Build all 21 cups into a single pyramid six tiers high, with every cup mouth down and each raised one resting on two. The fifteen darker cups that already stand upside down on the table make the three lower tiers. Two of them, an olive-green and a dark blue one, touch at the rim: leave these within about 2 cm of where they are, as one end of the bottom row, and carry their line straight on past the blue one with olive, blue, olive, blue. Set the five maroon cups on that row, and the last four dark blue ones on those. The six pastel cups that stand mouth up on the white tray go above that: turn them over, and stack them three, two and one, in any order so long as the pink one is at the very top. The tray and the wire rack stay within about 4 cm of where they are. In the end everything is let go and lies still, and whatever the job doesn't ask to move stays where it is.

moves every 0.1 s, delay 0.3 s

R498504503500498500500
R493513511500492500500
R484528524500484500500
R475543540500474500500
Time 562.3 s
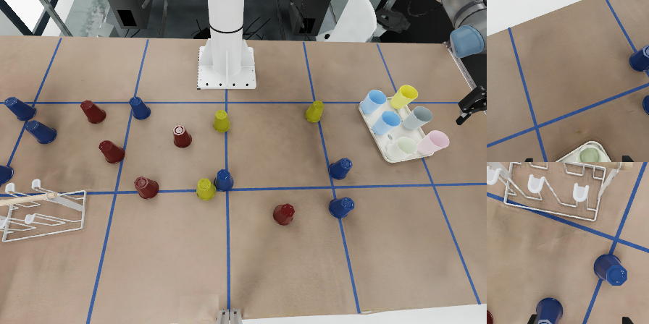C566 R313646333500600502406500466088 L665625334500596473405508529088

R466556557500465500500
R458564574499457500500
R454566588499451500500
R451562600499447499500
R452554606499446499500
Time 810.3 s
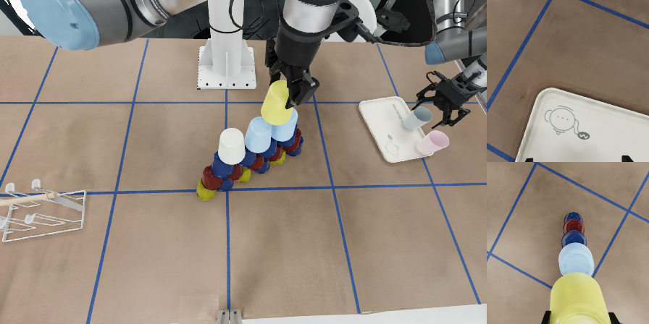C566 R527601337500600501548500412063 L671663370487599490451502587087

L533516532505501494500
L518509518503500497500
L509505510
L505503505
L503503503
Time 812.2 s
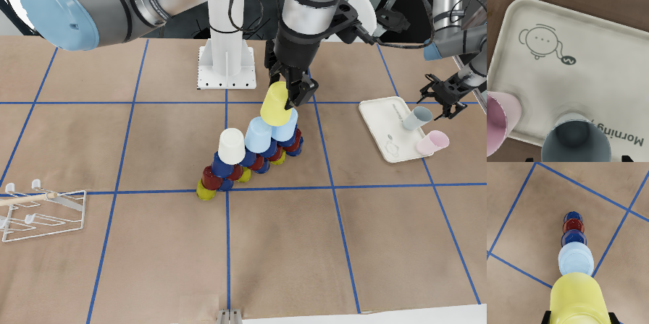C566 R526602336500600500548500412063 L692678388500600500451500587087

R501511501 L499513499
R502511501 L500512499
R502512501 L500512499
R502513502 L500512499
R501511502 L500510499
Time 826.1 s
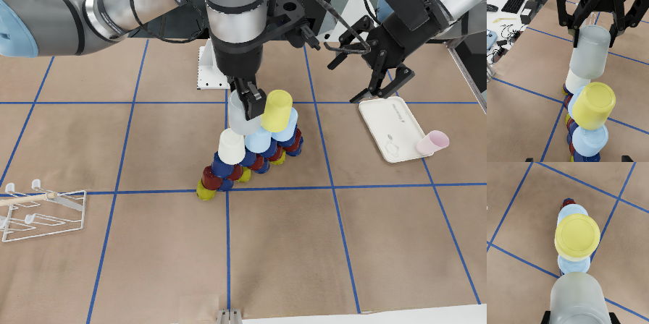C566 R505596325510599503544499410064 L553590334450586486462493592087

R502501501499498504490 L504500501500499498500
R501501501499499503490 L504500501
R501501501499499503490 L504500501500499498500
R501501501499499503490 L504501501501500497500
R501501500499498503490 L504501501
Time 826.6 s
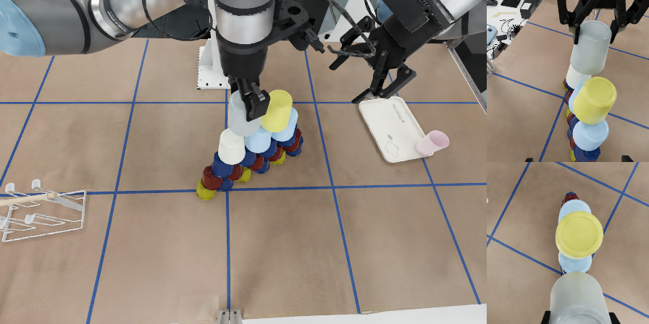C566 R505597325506600502545499411064 L554590335453587487462493592087

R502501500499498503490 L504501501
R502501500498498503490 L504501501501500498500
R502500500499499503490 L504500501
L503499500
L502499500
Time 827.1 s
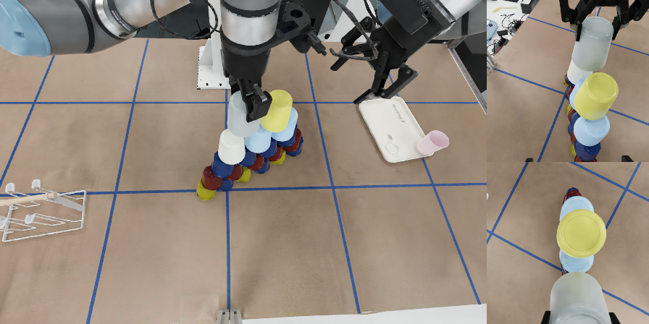C566 R505598325502600501547500412063 L556591335455588487461493592087

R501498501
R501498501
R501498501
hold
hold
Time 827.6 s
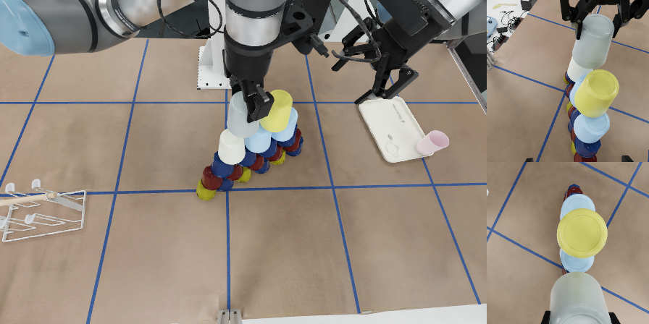C566 R505598325500600501547500412063 L556591335456589488461493592087

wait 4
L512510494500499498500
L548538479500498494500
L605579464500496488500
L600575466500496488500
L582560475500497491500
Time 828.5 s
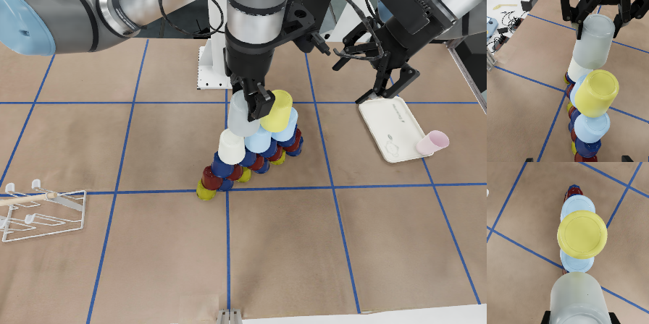C566 R506598326500600500547500412063 L558592334456589487461494592087

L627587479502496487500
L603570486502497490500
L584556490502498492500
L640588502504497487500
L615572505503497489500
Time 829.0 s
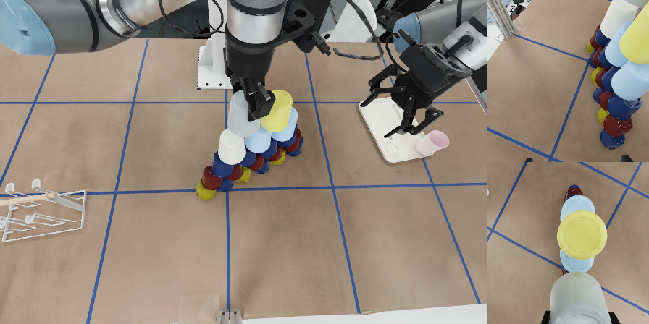C566 R506598326500600501547500412063 L584611325467593486457498590087

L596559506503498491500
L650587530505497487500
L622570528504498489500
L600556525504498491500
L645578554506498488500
